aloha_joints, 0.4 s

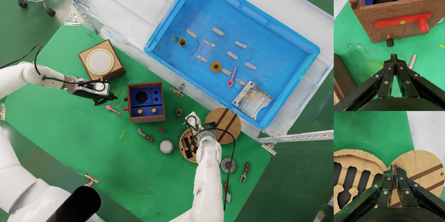R joints 111 -66 -104 55 -90 -52 47, 572 -175 58, 33 15 -93, 93 -25 29, 0. L joints -109 26 112 -78 48 40 -16, 425 230 80, 31 -50 -81, -85 -52 0, 0. Camera 329 -141 1539, 13 10 -99, 60 -80 0
[-1.903, 0.447, 1.962, -1.368, 0.833, 0.691, -0.287, 0.00, 1.935, -1.156, -1.810, 0.959, -1.569, -0.909, 0.816, 0.00]

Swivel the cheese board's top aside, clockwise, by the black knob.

[-1.903, 0.447, 1.962, -1.368, 0.833, 0.691, -0.287, 0.00, 1.907, -1.159, -1.794, 0.917, -1.634, -0.862, 0.809, 0.00]
